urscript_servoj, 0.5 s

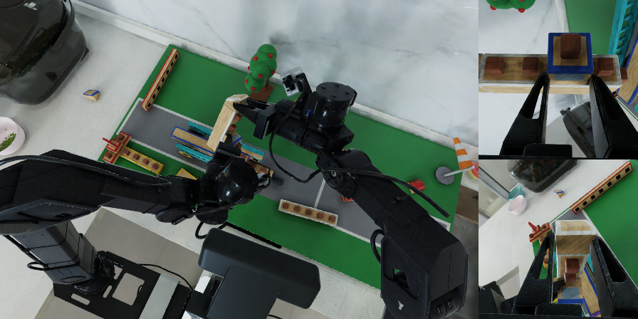R joints 41 119 -106 -4 32 10, 426 99 270, 23 94 -25, 77 -33 -55, 31. L joints -56 100 -56 -14 68 78, 357 120 198, 84 23 -48, -53 21 -82, 31. Camera 179 19 740, 27 10 -96, 35 -94 0
servoj([0.7082, 2.0805, -1.8419, -0.0695, 0.5508, 0.1818]) # right
rq_move(178) # right
servoj([-0.9806, 1.7410, -0.9841, -0.2459, 1.1916, 1.3608]) # left
rq_move(178) # left

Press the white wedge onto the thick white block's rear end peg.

servoj([0.7089, 2.0795, -1.8338, -0.0789, 0.5505, 0.1820]) # right
rq_move(255) # right
servoj([-0.9815, 1.7412, -0.9817, -0.2608, 1.1963, 1.3594]) # left
rq_move(255) # left
